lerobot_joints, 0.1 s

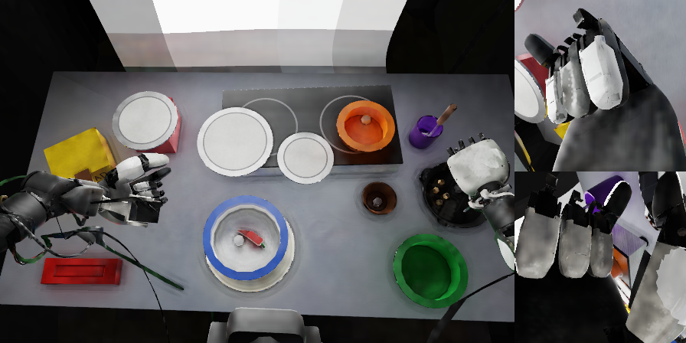R joints -82 -50 68 -154 -59 93, 446 -431 75, 18 9 -98, -94 -28 -20, 25, tips 44 98 66, 46 45 72, 26 75 5, 39 74 -10, 51 73 -28. L joints 34 -41 61 -20 39 -74, 440 212 144, 81 -56 -16, -13 9 -99, 24, tips 19 -97 76, 19 -46 77, 18 -73 13, 35 -73 3, 51 -72 -7. Camera 150 -8 870, 36 4 -93, 2 -100 -4
{"right_j1.pos": -82.0, "right_j2.pos": -50.3, "right_j3.pos": 68.5, "right_j4.pos": -153.9, "right_j5.pos": -59.1, "right_j6.pos": 93.3, "right_grip.pos": 26, "right_thumb_x.pos": 43.9, "right_thumb_y.pos": 97.8, "right_thumb_z.pos": 66.2, "right_index_x.pos": 46.4, "right_index_y.pos": 45.5, "right_index_z.pos": 72.0, "right_middle_x.pos": 25.7, "right_middle_y.pos": 74.6, "right_middle_z.pos": 4.9, "right_ring_x.pos": 39.1, "right_ring_y.pos": 74.2, "right_ring_z.pos": -9.8, "right_little_x.pos": 51.5, "right_little_y.pos": 73.0, "right_little_z.pos": -27.9, "left_j1.pos": 34.0, "left_j2.pos": -41.2, "left_j3.pos": 60.6, "left_j4.pos": -20.5, "left_j5.pos": 39.3, "left_j6.pos": -73.7, "left_grip.pos": 26, "left_thumb_x.pos": 19.2, "left_thumb_y.pos": -96.8, "left_thumb_z.pos": 76.3, "left_index_x.pos": 19.3, "left_index_y.pos": -46.2, "left_index_z.pos": 77.2, "left_middle_x.pos": 17.6, "left_middle_y.pos": -73.0, "left_middle_z.pos": 13.3, "left_ring_x.pos": 34.6, "left_ring_y.pos": -72.6, "left_ring_z.pos": 2.8, "left_little_x.pos": 51.2, "left_little_y.pos": -71.7, "left_little_z.pos": -7.2}

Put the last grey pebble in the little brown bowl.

{"right_j1.pos": -82.8, "right_j2.pos": -50.2, "right_j3.pos": 70.6, "right_j4.pos": -156.6, "right_j5.pos": -57.8, "right_j6.pos": 94.9, "right_grip.pos": 33, "right_thumb_x.pos": 43.9, "right_thumb_y.pos": 97.1, "right_thumb_z.pos": 66.0, "right_index_x.pos": 46.3, "right_index_y.pos": 46.2, "right_index_z.pos": 71.7, "right_middle_x.pos": 25.7, "right_middle_y.pos": 74.6, "right_middle_z.pos": 4.9, "right_ring_x.pos": 39.1, "right_ring_y.pos": 74.2, "right_ring_z.pos": -9.8, "right_little_x.pos": 51.4, "right_little_y.pos": 73.0, "right_little_z.pos": -27.9, "left_j1.pos": 34.0, "left_j2.pos": -41.2, "left_j3.pos": 60.6, "left_j4.pos": -20.5, "left_j5.pos": 39.3, "left_j6.pos": -73.7, "left_grip.pos": 30, "left_thumb_x.pos": 19.3, "left_thumb_y.pos": -96.2, "left_thumb_z.pos": 76.2, "left_index_x.pos": 19.4, "left_index_y.pos": -46.9, "left_index_z.pos": 77.0, "left_middle_x.pos": 17.5, "left_middle_y.pos": -73.0, "left_middle_z.pos": 13.2, "left_ring_x.pos": 34.6, "left_ring_y.pos": -72.6, "left_ring_z.pos": 2.8, "left_little_x.pos": 51.3, "left_little_y.pos": -71.7, "left_little_z.pos": -7.1}
